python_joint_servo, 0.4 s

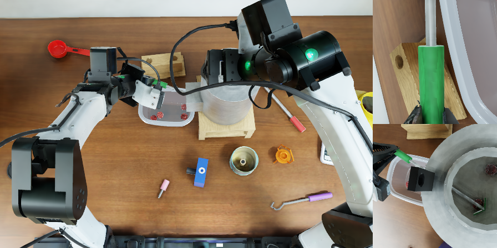R joints 26 99 113 -73 -9 22, 360 -44 324, 39 37 -85, 19 -93 -32, 95. L joints -3 104 65 -13 28 107, 446 148 118, 51 -50 -70, -68 26 -69, 14. Camera 30 33 898, 35 1 -94, 1 -100 -1
right.servo_j([0.455, 1.723, 1.971, -1.278, -0.158, 0.379])
right.gripper.move(0.095)
left.servo_j([-0.057, 1.816, 1.136, -0.224, 0.485, 1.863])
left.gripper.move(0.014)

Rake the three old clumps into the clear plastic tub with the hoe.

left.servo_j([-0.014, 1.787, 1.091, -0.212, 0.467, 1.851])
left.gripper.move(0.000)
